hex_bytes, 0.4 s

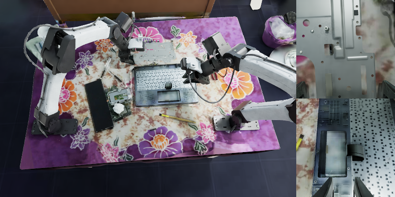R 157 721 387, -66 75 -5, -6 1 100, 23. L -83 833 585, 41 91 1, 1 0 -100, 78. Camera 853, 0 92 38, 100 1 0

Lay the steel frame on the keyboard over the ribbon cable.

800800800800800800C637F58058087F07FB7EB368
